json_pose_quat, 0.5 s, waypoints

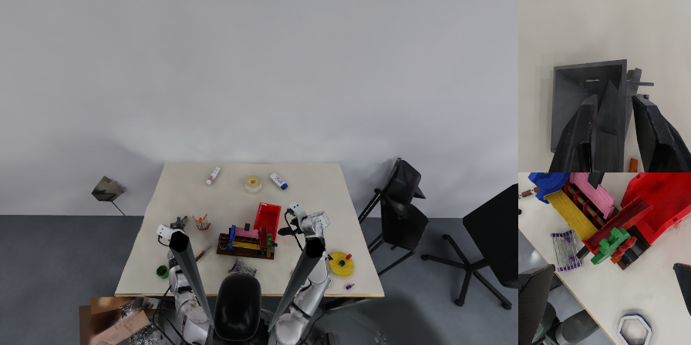R 348 -142 263, 17 60 -78, 68 -64 -35, 82. L 424 397 63, 73 40 -55, 68 -43 59, 25. Camera -49 -47 1061, 65 3 -76, 6 -100 1
{"right": {"position": [0.348, -0.142, 0.263], "rotation": [0.269, -0.885, -0.326, -0.196], "gripper": 0.082}, "left": {"position": [0.424, 0.397, 0.063], "rotation": [0.068, 0.703, 0.531, 0.469], "gripper": 0.025}}

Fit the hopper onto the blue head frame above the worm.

{"right": {"position": [0.348, -0.142, 0.262], "rotation": [0.269, -0.885, -0.325, -0.196]}, "left": {"position": [0.427, 0.394, 0.063], "rotation": [0.072, 0.704, 0.523, 0.474], "gripper": 0.000}}
